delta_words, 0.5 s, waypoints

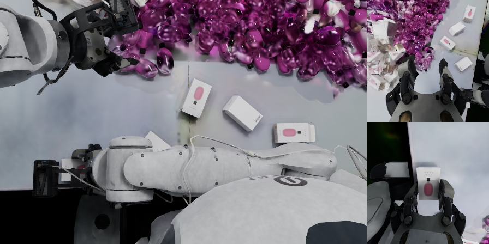R -48 835 -9, -37 93 -1, -2 0 100, 51. L 32 663 222, 74 61 26, 33 0 -94, 56. Camera 857, 21 97 12, 98 -21 0

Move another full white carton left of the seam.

R right 3 down 4 tipright 1 open 15 L right 0 tipaway 0 open 1
